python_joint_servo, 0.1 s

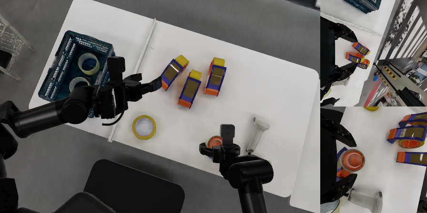R joints -7 -48 22 -106 -67 66 -23, 381 -298 39, 32 9 -94, 28 -96 1, 99. L joints -38 41 -54 -113 105 14 55, 521 33 246, 66 -35 -66, 0 -88 47, 80. Camera 235 -78 1293, 18 4 -98, 30 -96 1
right.servo_j([-0.128, -0.840, 0.386, -1.845, -1.164, 1.146, -0.402])
right.gripper.move(0.099)
left.servo_j([-0.663, 0.712, -0.946, -1.980, 1.840, 0.244, 0.960])
left.gripper.move(0.080)

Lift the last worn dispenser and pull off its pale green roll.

right.servo_j([-0.140, -0.829, 0.416, -1.809, -1.133, 1.127, -0.370])
right.gripper.move(0.059)
